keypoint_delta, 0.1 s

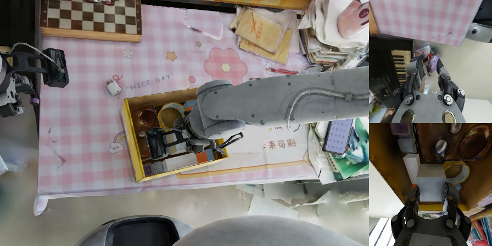R 222 770 198, 1 100 1, -27 -1 96, 58. L -160 670 222, 17 98 4, 26 0 -96, 28. Camera 870, 26 92 28, 96 -27 0

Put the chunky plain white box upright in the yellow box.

R500519499489500539511501462 L500500500501500496499500505
